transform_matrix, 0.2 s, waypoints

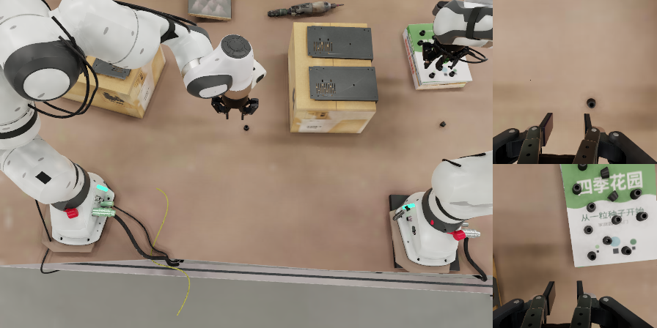R 449 -535 153, -2 2 -100, 0 -100 -2, 32. L 268 74 91, -2 1 -100, 1 -100 -1, 44. Camera -278 22 1205, 33 1 -94, 5 -100 1
right matrix: 1.000 0.004 -0.020 0.449 0.005 -1.000 0.019 -0.535 -0.020 -0.019 -1.000 0.153; gripper: 0.032
left matrix: 1.000 0.008 -0.015 0.268 0.008 -1.000 0.015 0.074 -0.015 -0.015 -1.000 0.091; gripper: 0.044

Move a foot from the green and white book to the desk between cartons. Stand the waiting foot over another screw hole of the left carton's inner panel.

right matrix: 1.000 0.018 -0.004 0.471 0.018 -1.000 -0.001 -0.574 -0.004 0.001 -1.000 0.115; gripper: 0.033
left matrix: 1.000 0.015 -0.008 0.267 0.015 -1.000 0.000 0.044 -0.008 0.000 -1.000 0.057; gripper: 0.043
